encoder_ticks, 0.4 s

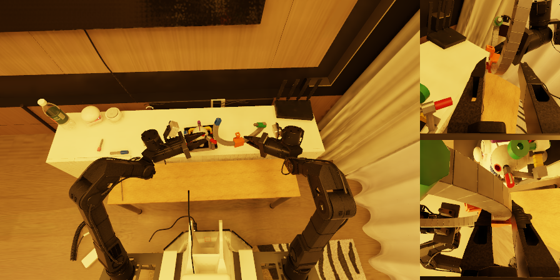R joints 4 84 -50 -30 49 64, 409 -169 230, 49 80 -33, -18 -28 -94, 17. L joints -36 94 -55 -54 -38 -4, 386 11 304, 33 -94 7, -88 -29 38, 29. Camera 34 -14 982, 45 0 -89, -1 -100 0
2094,3003,1482,1704,2602,2776,17,1641,3114,1424,1435,1619,2004,29

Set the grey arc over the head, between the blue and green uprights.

2141,3024,1577,1598,2550,2853,0,1641,3114,1424,1435,1619,2004,29
